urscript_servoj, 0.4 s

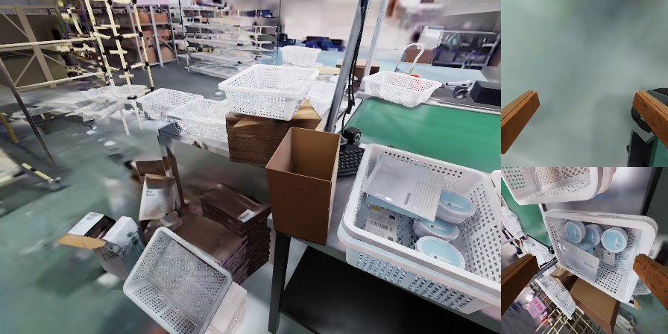R joints 129 54 85 130 82 -27 8, 532 -498 302, 67 -11 -74, -61 49 -63, 72. L joints -83 -90 106 -103 18 47 -21, 270 410 -401, 21 -1 -98, 0 -100 1, 72. Base. Head 0 33. Camera 332 -1 521, 84 0 -55, 0 -100 0
servoj([2.2435, 0.9506, 1.4897, 2.2680, 1.4231, -0.4708, 0.1356]) # right
rq_move(0) # right
servoj([-1.4554, -1.5766, 1.8452, -1.8043, 0.3185, 0.8183, -0.3628]) # left
rq_move(0) # left
set_base([0.000, 0.000, 0.0000])
set_head([-0.0001, 0.5809])

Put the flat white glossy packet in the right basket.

set_base([0.009, -0.002, 0.0385])
set_head([0.0000, 0.5797])
